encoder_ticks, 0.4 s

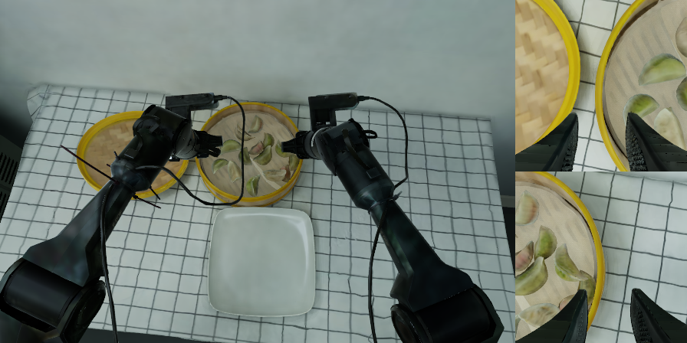R joints 24 125 -111 -9 54 20, 500 -81 139, 46 9 -89, 17 -99 -1, 30. L joints -17 118 -102 7 60 -30, 470 172 131, 31 5 -95, 16 -99 0, 31. Camera 169 0 773, 38 4 -93, 9 -100 -1
2324,3465,787,1948,2657,2272,30,1852,3392,883,2122,2734,1710,31

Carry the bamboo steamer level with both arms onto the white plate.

2334,3498,748,1939,2678,2283,30,1852,3392,883,2122,2734,1710,30
